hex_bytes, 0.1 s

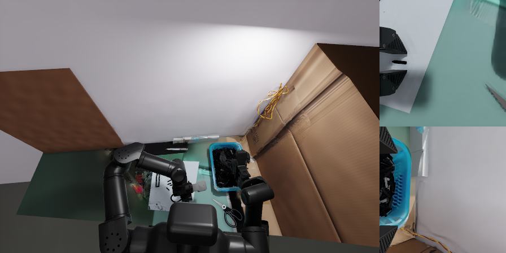R 272 1080 394, -7 60 80, 99 -1 10, 108. L 0 1204 146, 0 100 0, 19 0 -98, 27. Camera 1225, 2 89 46, 100 -2 0

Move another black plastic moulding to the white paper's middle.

800800800800800800000805800815800800800BDD
